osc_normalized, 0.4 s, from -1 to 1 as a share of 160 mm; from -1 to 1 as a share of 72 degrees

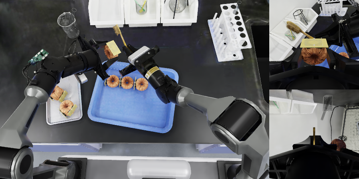R 419 81 192, 78 62 -9, -62 79 1, 4. L 386 141 224, 60 -59 -54, -79 -53 -30, 53. Camera 2 4 856, 36 7 -93, 2 -100 -7

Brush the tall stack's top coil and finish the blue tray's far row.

[0.047, -0.051, 0.147, -0.094, -0.086, 0.026, 1.00, 0.000, -0.006, -0.001, -0.088, 0.093, 0.098, 0.72]
